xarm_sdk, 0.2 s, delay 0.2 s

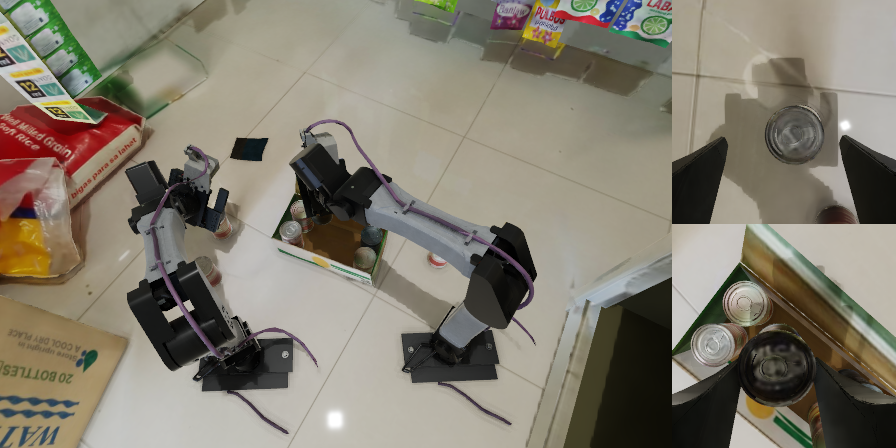R 297 45 189, 67 22 -71, 28 -96 -3, 53. L 327 324 128, 70 -23 -68, -42 -89 -14, 83. Camera -158 19 900, 48 0 -88, -3 -100 -2
right.set_servo_cartesian([296.9, 44.9, 188.7, -177.2, -44.6, 14.3])
right.set_gripper_position(513)
left.set_servo_cartesian([327.2, 324.0, 127.6, -168.5, -46.3, -33.7])
left.set_gripper_position(811)

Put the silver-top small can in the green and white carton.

right.set_servo_cartesian([298.9, 48.6, 159.9, -180.8, -41.5, 16.6])
right.set_gripper_position(378)
left.set_servo_cartesian([327.1, 323.2, 97.5, -175.2, -43.8, -29.1])
left.set_gripper_position(803)
